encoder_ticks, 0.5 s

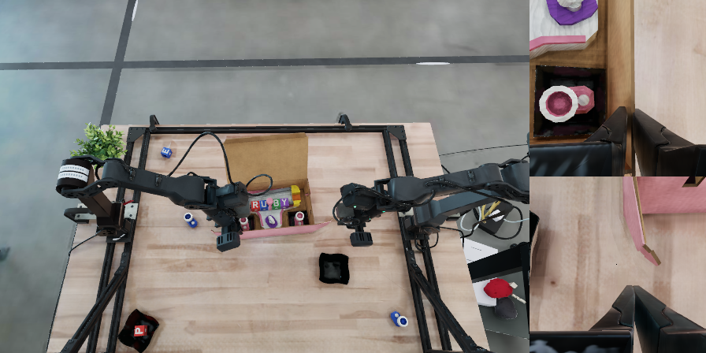R joints -2 65 30 -31 -3 -6, 0 -222 68, -4 42 -91, 100 8 0, 0. L joints 2 98 58 -26 13 -9, -25 85 78, -20 -41 -89, -96 -8 26, 5. Camera -305 10 1041, 43 0 -90, -1 -100 0
2021,2788,2387,1694,2011,1977,0,2069,3161,2703,1751,2192,1948,5

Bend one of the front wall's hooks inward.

2001,2830,2409,1714,1999,1954,0,2069,3161,2703,1751,2192,1948,0
